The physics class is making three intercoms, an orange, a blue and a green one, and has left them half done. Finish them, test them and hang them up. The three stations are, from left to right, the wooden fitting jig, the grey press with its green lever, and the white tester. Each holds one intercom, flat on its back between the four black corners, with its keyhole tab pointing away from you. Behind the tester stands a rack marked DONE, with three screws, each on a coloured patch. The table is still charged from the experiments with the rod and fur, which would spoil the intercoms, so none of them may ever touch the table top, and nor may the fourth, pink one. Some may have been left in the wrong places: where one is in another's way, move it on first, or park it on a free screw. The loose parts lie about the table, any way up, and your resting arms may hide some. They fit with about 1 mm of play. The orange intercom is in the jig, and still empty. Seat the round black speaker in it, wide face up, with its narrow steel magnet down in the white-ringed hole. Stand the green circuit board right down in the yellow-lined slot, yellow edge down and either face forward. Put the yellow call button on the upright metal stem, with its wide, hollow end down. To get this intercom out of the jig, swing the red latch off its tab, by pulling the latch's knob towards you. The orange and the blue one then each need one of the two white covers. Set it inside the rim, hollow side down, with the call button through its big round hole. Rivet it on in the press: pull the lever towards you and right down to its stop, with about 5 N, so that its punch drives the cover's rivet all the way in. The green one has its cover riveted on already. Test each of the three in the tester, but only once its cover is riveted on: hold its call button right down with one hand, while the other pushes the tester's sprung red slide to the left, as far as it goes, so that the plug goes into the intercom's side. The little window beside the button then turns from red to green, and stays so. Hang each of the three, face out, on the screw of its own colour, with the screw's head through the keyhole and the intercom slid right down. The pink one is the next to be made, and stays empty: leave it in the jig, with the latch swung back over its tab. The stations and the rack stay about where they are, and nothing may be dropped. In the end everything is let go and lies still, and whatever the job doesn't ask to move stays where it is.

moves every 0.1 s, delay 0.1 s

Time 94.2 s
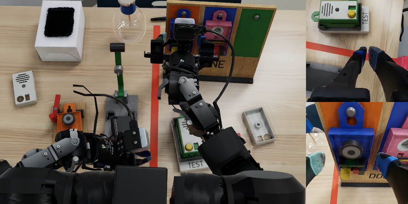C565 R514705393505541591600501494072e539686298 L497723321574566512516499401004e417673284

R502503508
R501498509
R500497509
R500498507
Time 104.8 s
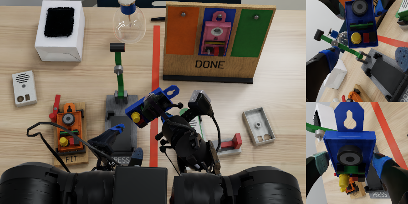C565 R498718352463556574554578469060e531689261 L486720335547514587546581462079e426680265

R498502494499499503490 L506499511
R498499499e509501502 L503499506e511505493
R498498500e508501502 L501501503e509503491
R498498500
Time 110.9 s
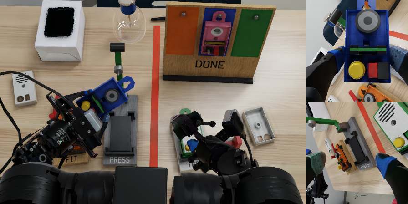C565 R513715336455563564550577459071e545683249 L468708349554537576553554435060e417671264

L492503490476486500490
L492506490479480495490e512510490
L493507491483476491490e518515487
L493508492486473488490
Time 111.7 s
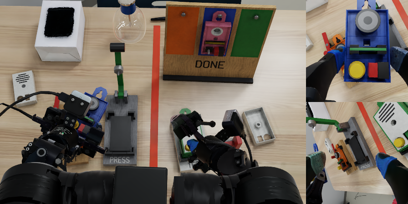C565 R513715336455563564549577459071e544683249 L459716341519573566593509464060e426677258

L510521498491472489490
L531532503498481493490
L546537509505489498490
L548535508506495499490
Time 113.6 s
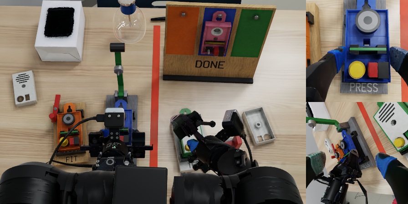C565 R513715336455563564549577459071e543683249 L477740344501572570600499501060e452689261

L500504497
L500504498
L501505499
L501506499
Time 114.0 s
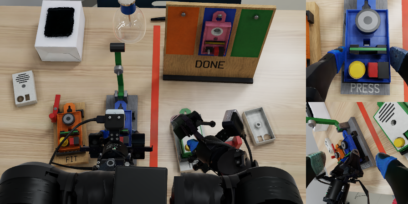C565 R513715336455563564549577459071e543683249 L477742344500571570600500500060e453689261

L500506500
L500505501e496501504
L500505501e496501505
L499505501
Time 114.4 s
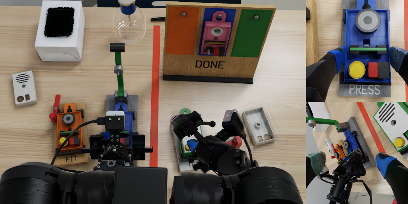C565 R513715336455563564549577459071e543683249 L477744344500572570600499501060e453689262

L498506500
L499504499
L500500500
hold
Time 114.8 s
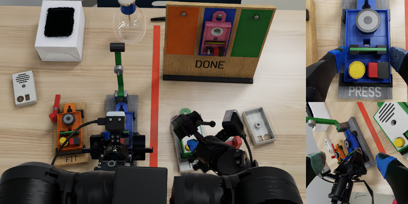C565 R513715336455563564549577459071e543683249 L477745344500571570600499501060e452689262

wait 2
L499502497
L498502496
L499504497
L501505499
L501504499
L500503499
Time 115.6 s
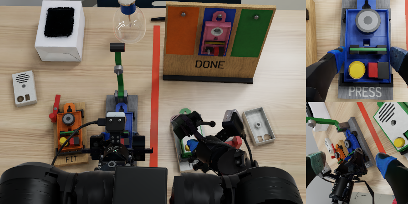C565 R513715336455563564549577459071e543683249 L477745344500571570600499501060e452689262

hold
hold
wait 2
R502503503499495495500 L501501499500500501514
R503507505498490489500 L500501499500500501513
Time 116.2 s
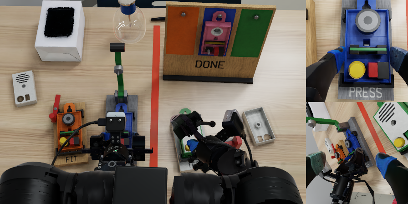C565 R513715336455564563551576459071e544683250 L477746344500571570600500501060e452689263

R505510510497485482500 L501501499499500500511
R505513510496482479500
R507513512496480478500e518506540 L499489495
R507514511496480477500e511505540 L498480490
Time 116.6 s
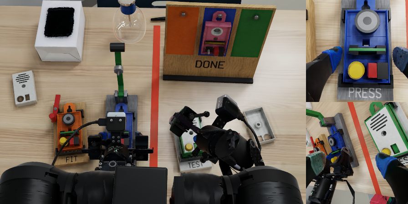C565 R515720339461577550575558469071e552685262 L477745344500571570600500501072e452689263

R506513512496481478500 L488475502499503498500
R506513511496481478500 L477478514497506495500
R508513512496481478500 L469484527499506496500
R508514511495480478500e497498536 L469490531499506497500
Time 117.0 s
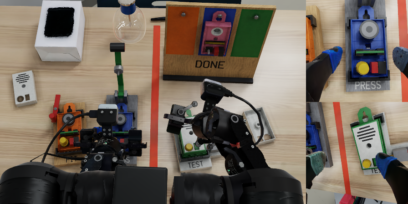C565 R517725342476590536595530490071e556686277 L474737346509573568600493495072e447688262

R507514511496482479500e492499530 L480497519499503498500
R501513510496485483500 L488498508
R499517506497491490500 L498501500
R500520505499496495500 L500501499
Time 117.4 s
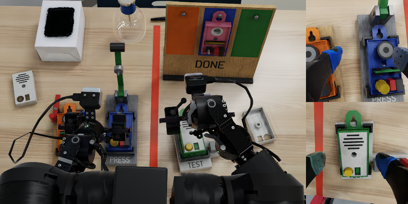C565 R520731346494596527599503512071e555685288 L467735353512573567599490492072e442688267

R501516502 L500501498
R500510501 L500501498
R499504501
hold
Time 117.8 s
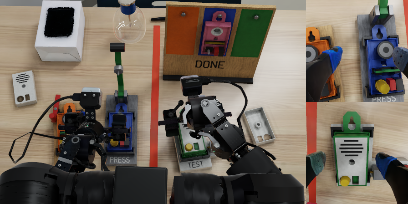C565 R520736347496596526599500514071e553685289 L467735353513573567599490492072e442688267

hold
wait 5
R500507501
R500513501
R500514499500499500500
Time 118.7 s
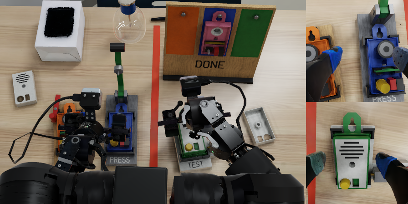C565 R520738348496596527599500514071e553686289 L467735352513573567599490492072e442688267

R500510498
R500509497
R499509498
R499509498
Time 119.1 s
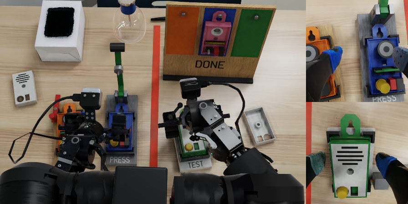C565 R520741348497596528599499515071e552686289 L467735352513573567599490492072e442688267

R499509498
R500509498
R500507498
R499504498499500500460
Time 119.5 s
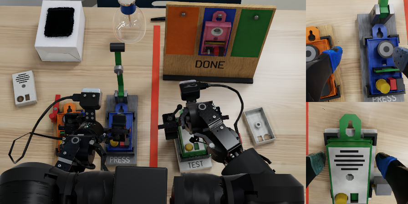C565 R520744349497596528599499515071e551686289 L467735352513573567599490492072e442688267

R499502498500500500460e496502496
R499501498500500500460
R499502497499501501460
R499502498499500501460
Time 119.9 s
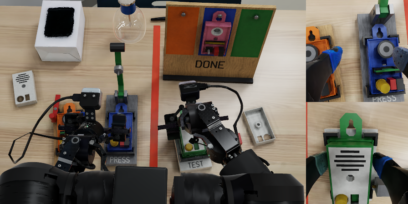C565 R520745348497596527599499515060e550687288 L467735352513573567599490492072e442688267

R500501498
R500501498
R500501498
R500501498
hold
R500501498
hold
R501491500
R503481501
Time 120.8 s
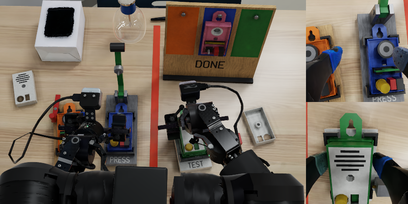C565 R520744348496596528599499515060e550687288 L467735352513573567599490492072e442688267

R507467503505501501490
R512458508511502500490
R521459522523503500490
R528463533531504501490
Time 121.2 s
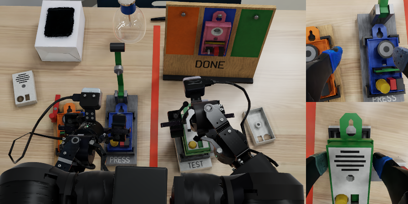C565 R522734349495593535599500514060e555686285 L467735352513573567599490492072e442688267

R534467533533505501490
R533466532533505501490e508497473
R531465531533504501490e503498476
R532466531533505500490
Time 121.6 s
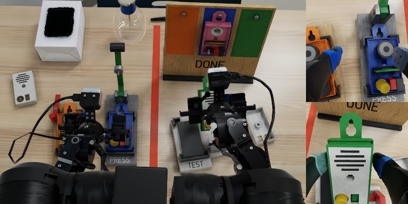C565 R532723359496573569600497509060e560684276 L467735352513573567599490492072e442688267

R533466532533505500490
R533468531532505501490
R534467531532505501490
R533466531533505501490
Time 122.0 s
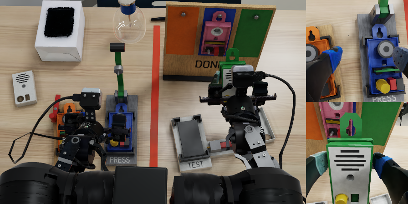C565 R545710372500529596600496501060e559684272 L467735352513573567599490492072e442688267

R530467531530505501490
R526472529525505501490
R516482526515503500490
R509490524507502499490
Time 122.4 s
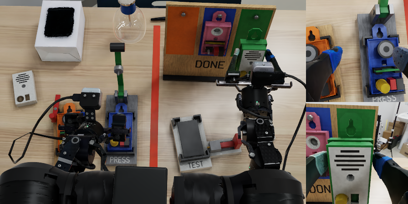C565 R555701382505494600600499495060e555686279 L467735352513573567599490492072e442688267

R503492518504500500490
R500491513503500500490
R499490508503500499490
R499489506503500499490
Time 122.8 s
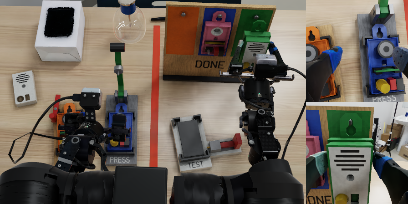C565 R557702387506492600600500494060e554686284 L467735352513573567599490492072e442688267

R500489505503500499490
R500489505503500499490
R500489505503500499490
R500489504503500499490
R500492503
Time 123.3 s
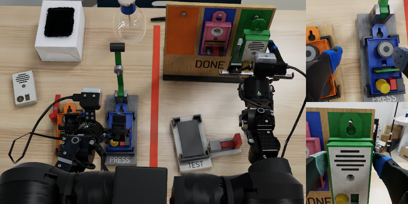C565 R557701387506491599600499494060e554686285 L467735352513573567599490492072e442688267

R500495502
R501496501
hold
hold
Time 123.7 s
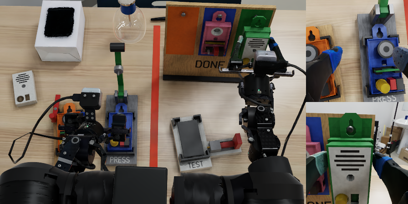C565 R557699388506490599600499494060e554686285 L467735352513573567599490492072e442688267

hold
hold
R499501503
R498501505498499501490
R499501507
